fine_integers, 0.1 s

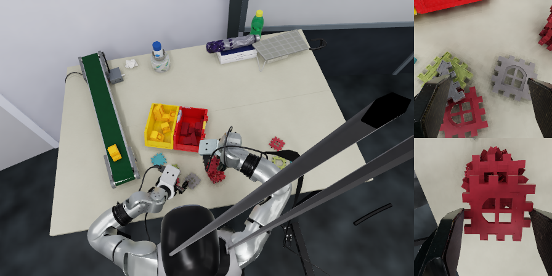R 298 -103 134, 1 25 -97, 98 -17 -3, 52. L 277 46 68, 64 -41 -65, -55 -84 -1, 62. Camera -29 -40 1004, 44 -3 -90, -9 -100 -1
29766,-10277,13399,-22576,-18920,-2485,5173,27745,4604,6754,25492,-7639,11720,6206

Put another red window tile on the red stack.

29836,-8820,12201,-22715,-18804,-2453,2856,27042,6916,4892,27464,-4648,11435,6280
